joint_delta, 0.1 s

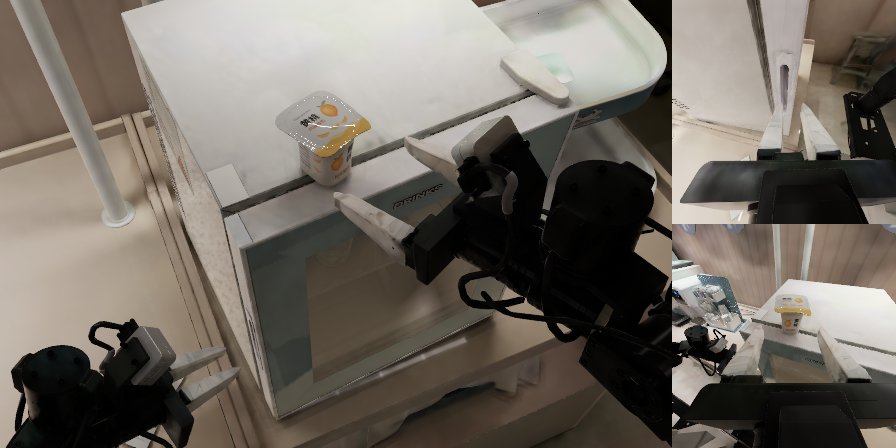R joints 10 77 -91 23 11 -3, 309 -240 512, 92 37 -14, 37 -93 0, 73. L joints -39 116 -68 -26 -37 12, 325 -65 256, 21 -92 -33, -98 -22 0, 26. Camera -7 -48 956, 52 -25 -82, -42 -91 1

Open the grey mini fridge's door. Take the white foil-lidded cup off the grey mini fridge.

R499530532438503502499 L485529420570499516499
